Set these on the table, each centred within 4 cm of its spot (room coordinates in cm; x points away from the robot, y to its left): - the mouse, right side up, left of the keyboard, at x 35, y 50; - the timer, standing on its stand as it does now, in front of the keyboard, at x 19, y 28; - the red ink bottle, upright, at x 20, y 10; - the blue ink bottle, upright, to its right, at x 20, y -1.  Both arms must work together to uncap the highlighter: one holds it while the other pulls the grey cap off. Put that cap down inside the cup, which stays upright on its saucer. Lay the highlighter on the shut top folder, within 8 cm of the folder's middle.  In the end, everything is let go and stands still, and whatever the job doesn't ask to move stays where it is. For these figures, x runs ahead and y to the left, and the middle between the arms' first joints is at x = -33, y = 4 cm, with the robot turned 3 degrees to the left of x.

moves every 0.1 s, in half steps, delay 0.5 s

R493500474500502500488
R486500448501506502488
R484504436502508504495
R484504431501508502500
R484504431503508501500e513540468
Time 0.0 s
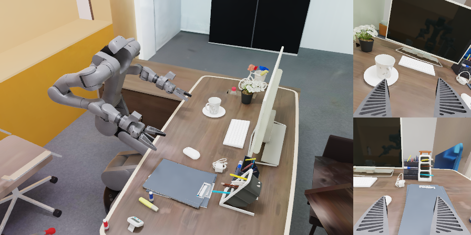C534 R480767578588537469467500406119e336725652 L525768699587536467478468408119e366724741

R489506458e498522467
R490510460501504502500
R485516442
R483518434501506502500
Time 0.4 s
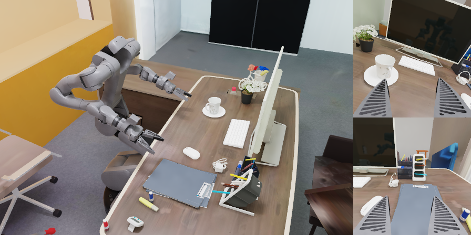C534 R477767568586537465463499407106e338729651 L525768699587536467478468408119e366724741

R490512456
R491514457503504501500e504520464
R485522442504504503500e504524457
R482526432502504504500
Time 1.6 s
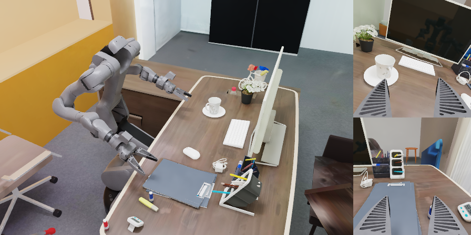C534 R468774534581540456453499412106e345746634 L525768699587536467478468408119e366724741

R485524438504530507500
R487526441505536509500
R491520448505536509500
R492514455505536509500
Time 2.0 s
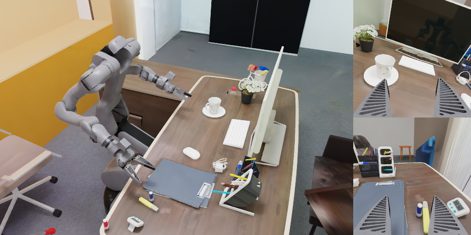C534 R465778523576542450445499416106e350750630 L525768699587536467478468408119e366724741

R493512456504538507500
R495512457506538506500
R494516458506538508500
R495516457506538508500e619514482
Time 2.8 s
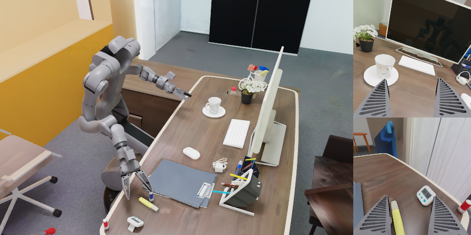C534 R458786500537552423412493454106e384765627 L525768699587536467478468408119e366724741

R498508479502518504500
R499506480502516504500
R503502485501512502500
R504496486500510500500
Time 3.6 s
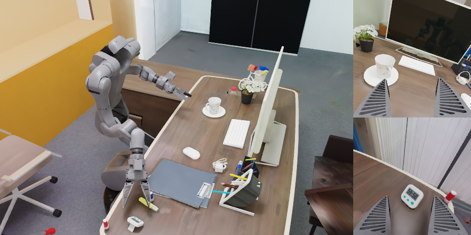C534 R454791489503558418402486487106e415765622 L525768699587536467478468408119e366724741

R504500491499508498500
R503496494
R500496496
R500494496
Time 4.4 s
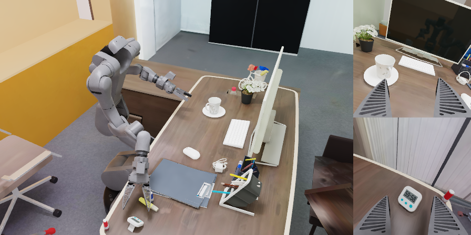C534 R454792486494558419401484497106e425762622 L525768699587536467478468408119e366724741

R498494496
R498494496
R498496496
R498496496
R500494496
R500494496
R497510486499498498500
R498524474499496498500
R495532469
R496528471
R498524474497498499500
R499518480
R498512488
R499508489
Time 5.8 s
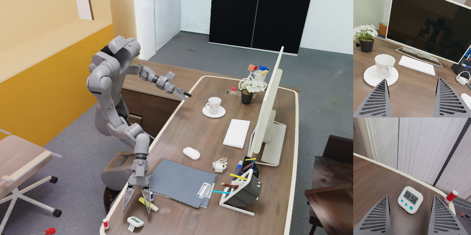C534 R454795483495558419401485495106e424763620 L525768699587536467478468408119e366724741

R501508488
R501508488
R501506488
R501506488
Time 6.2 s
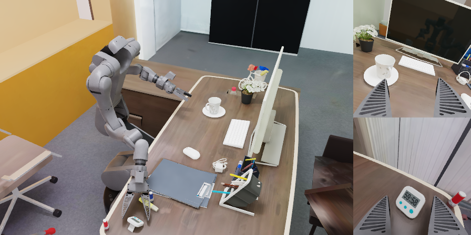C534 R453800479496558418401485494106e421764618 L525768699587536467478468408119e366724741

R501506488
R502504490
R501500493499500498460
R502498495499500498460
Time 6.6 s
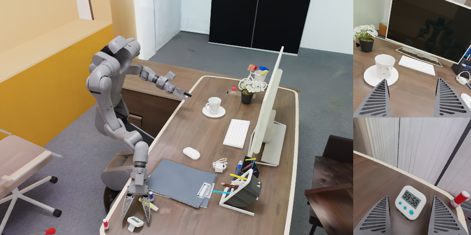C534 R453803477496558419401484494106e421764617 L525768699587536467478468408119e366724741

R503496496499500498460
R501498497499500498460
R501498497499500498460
R503498496499500498460
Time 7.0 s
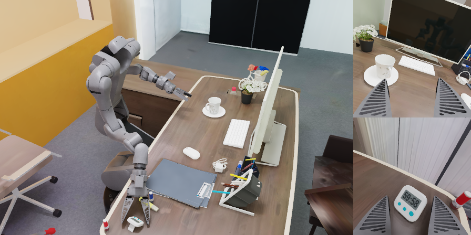C534 R453804476496558419401484494096e421764616 L525768699587536467478468408119e366724741

hold
hold
hold
hold
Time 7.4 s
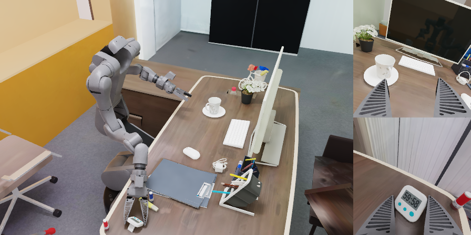C534 R453804476496558418401484494080e421764616 L525768699587536467478468408119e366724741

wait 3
R502472504
R504448507500498500490
R512426527503490501490
R519414544502486504490
R527434556501482502490
R534464564501480502490
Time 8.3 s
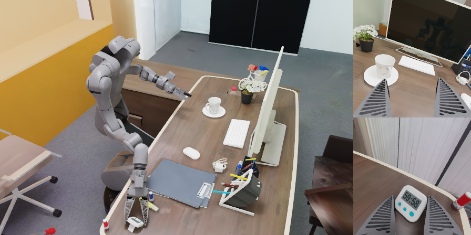C534 R453803475496557418401485494079e421764616 L525768699587536467478468408119e366724741

R529482568502482504490
R518494547504488503490
R516502548504486503490
R519500558501482506490
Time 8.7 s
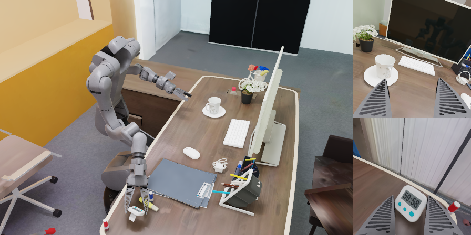C534 R456788480502557418402486488079e422764616 L525768699587536467478468408119e366724741

R524502567499480507490
R512504544501488506490
R515504546502486504490
R524500558500480504490
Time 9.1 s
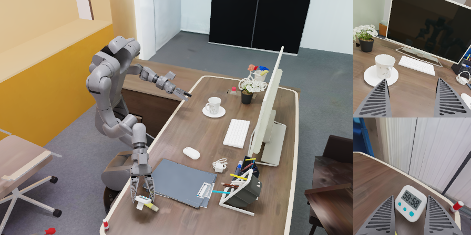C534 R463783491512557419403488477079e417765619 L525768699587536467478468408119e366724741

R530502570498478505490
R513504545498486505490
R514504544500486504490
R529502559501480502490
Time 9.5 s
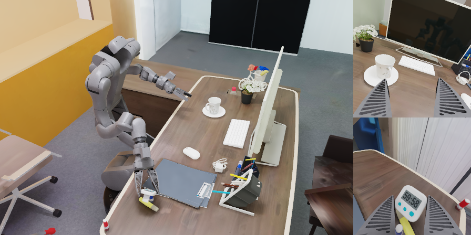C534 R469782501520557421407487467079e408767619 L525768699587536467478468408119e366724741

R532500569499476503490
R518504547500484504490
R518504547500484504490
R526502558500478504490
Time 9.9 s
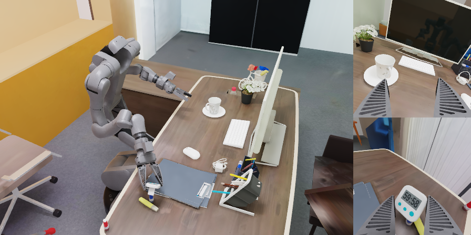C534 R474781512529557423411486456079e400767620 L525768699587536467478468408119e366724741

R530502570500474504490
R514502544497484504490
R517504545497484504490
R528500557499478503490e477498499
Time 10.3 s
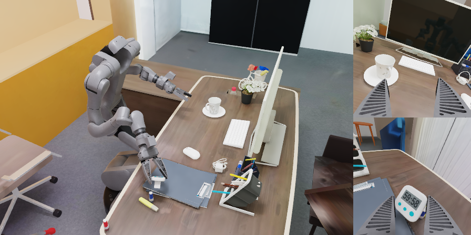C534 R480781522539557427417487445079e394767621 L525768699587536467478468408119e366724741

R532496565498476501490
R520500546499484503490
R520500546499484503490e487498493
R529498559499478503490
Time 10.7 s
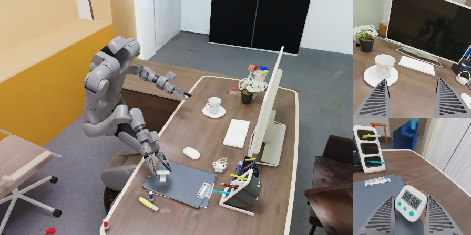C534 R485781533548557434426486434079e388767619 L525768699587536467478468408119e366724741

R532500569499472503490
R517504545497480504490
R518504547497482504490
R527500560499478503490e493498486
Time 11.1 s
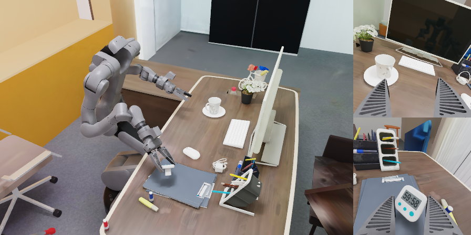C534 R491780543556557440435486425079e383766618 L525768699587536467478468408119e366724741

R534498568500474500490
R521498543498482501490
R521498543498482501490e501498484
R530496561498478501490
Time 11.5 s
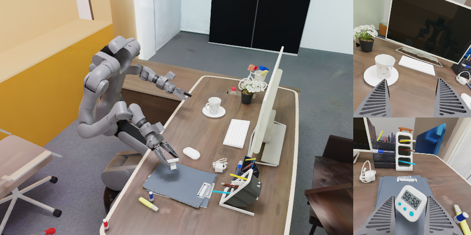C534 R497779554564557449447485417079e380766614 L525768699587536467478468408119e366724741

R532496565496474502490
R520498537496482502490
R519500540499482503490
R526502558499478503490e509492448
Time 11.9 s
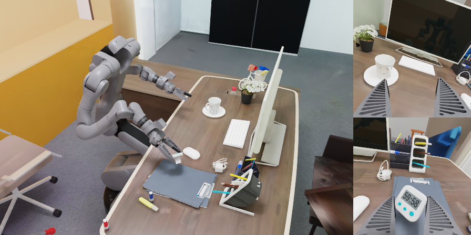C534 R502779565571557459459486410079e379765609 L525768699587536467478468408119e366724741

R533500566496474502490e511486435
R522494533497484499490
R524494537499484498490
R532496556500478500490
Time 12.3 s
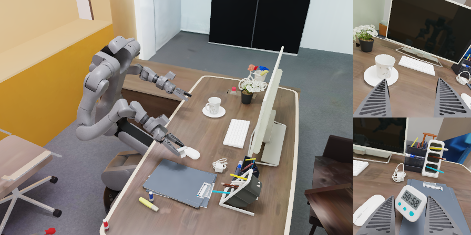C534 R508778575576557469472486405079e379764604 L525768699587536467478468408119e366724741

R537492562498476501490e530480432
R524492537497484499490e517476434
R526490527496486497490
R531496554497480499490
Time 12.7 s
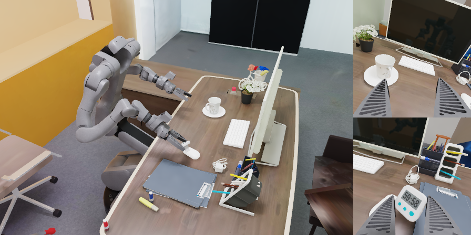C534 R513778586579558481487485402079e381762594 L525768699587536467478468408119e366724741

R539492561497476499490e542474442
R528490532497484499490e529468439
R528488528496486497490
R532492551499480498490
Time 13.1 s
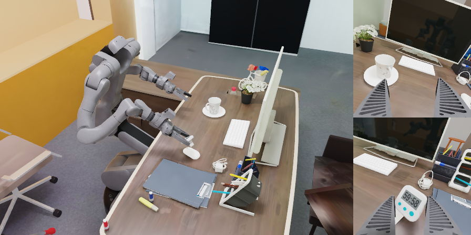C534 R519777597581558492501486401079e385759584 L525768699587536467478468408119e366724741

R541488560499476498490e552476461
R531488533496486497490e538474462
R532486531496486497490
R533490550499480498490
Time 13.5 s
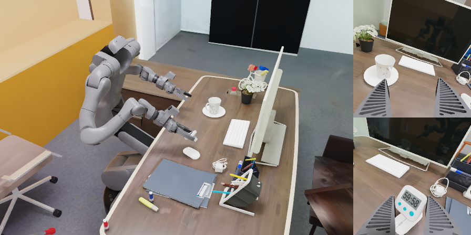C534 R524777607581558504515485402078e391755576 L525768699587536467478468408119e366724741

R542486557498478496490
R532488535498488496490
R533486537499488498490e544482486
R533492555499480498490e553478485
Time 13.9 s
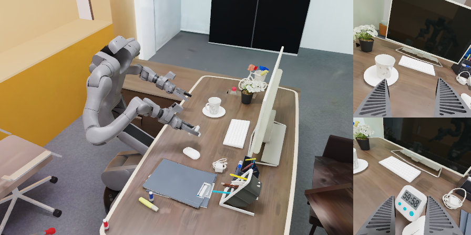C534 R530777618580558515528485405078e399752570 L525768699587536467478468408119e366724741

R543482556498478496490
R534486534498488496490
R532486540499488498490
R533494555499482498490
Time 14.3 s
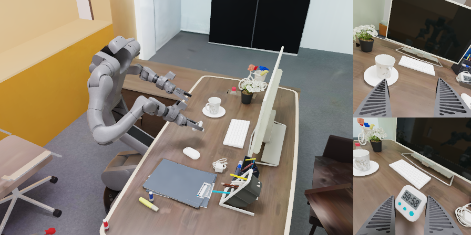C534 R535776629577558525540486410078e408750569 L525768699587536467478468408119e366724741

R539490561499478498490e560480502
R531486538499486498490
R535482536498488496490
R534490556498484496490
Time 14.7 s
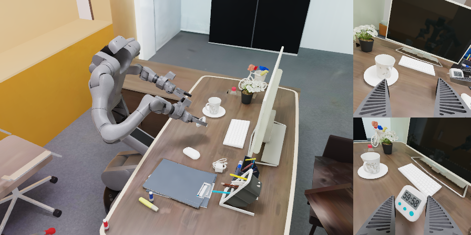C534 R541775639574558535551486415078e417747567 L525768699587536467478468408119e366724741

R540486567500482496490
R531486542501488497490
R530498540499488498490
R533512553499484498490
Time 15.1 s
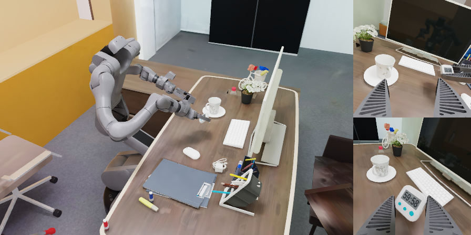C534 R546775649569559543561486422078e427744569 L525768699587536467478468408119e366724741

R538512564499482498490
R530502539498490496490
R521520527500494496490
R516552526499494498490
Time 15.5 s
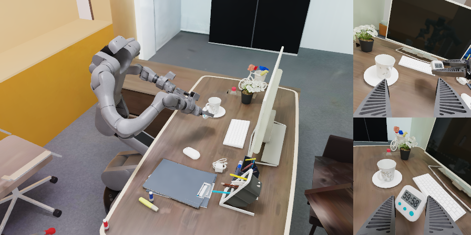C534 R552775660564558550569486429078e435742572 L525768699587536467478468408119e366724741

R515566528500494500490
R511540521
R504540512
R501550506
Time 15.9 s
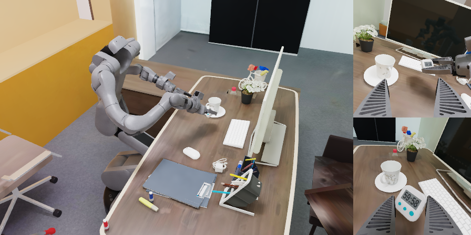C534 R558778669559558556575485436078e442741576 L525768699587536467478468408119e366724741

R498554505
R498544505
R498530505e492516515
R497526504e492514515
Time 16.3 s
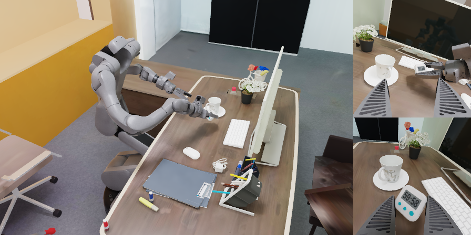C534 R560788673558557558577485438078e442743579 L525768699587536467478468408119e366724741

R499522503
R499520503
R498518505
R498516505
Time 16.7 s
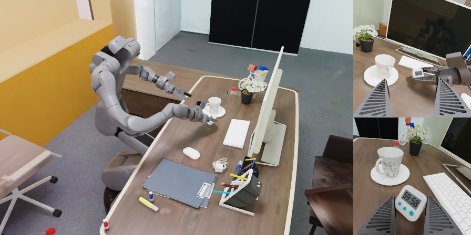C534 R561797674558558558577485438078e441745581 L525768699587536467478468408119e366724741

R497514504
R497514504
R497516504
R497512504
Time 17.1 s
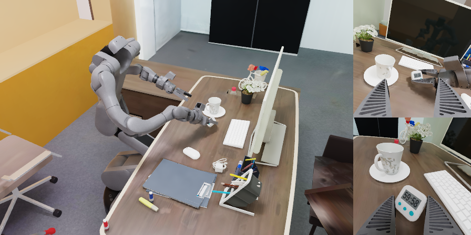C534 R561800674558557558577485438078e439747582 L525768699587536467478468408119e366724741

R497508504
R497504504
R497504504498498501530
R497504504498498501530
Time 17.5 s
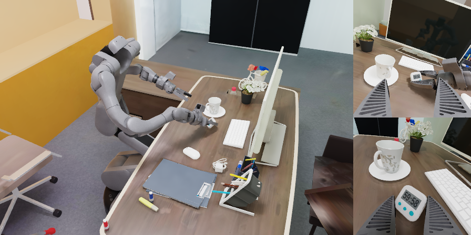C534 R561803674558557558577485438078e439748583 L525768699587536467478468408119e366724741

R498504501497498499526
R497504499497498499505
hold
hold
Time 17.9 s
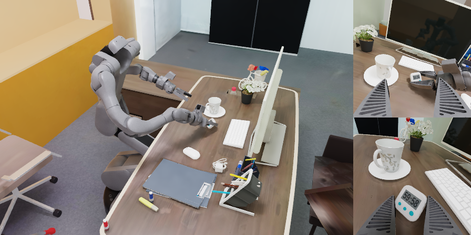C534 R561803674558557558577485438079e439748583 L525768699587536467478468408119e366724741

hold
hold
hold
hold
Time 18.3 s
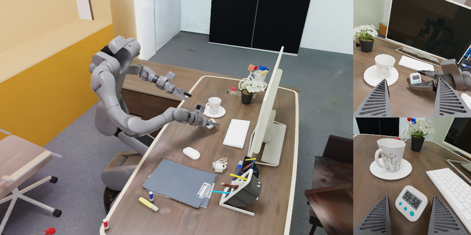C534 R560804674557558558578485439106e439748583 L525768699587536467478468408119e366724741

hold
R490480490 L501502493500502500476
R480460479 L499504485502504499476
R470456460501504502460 L499506480503504501492e516502548
R464460449499506503460 L500506482503504501500e520502559
R459468449497506504468 L498504479502506499500
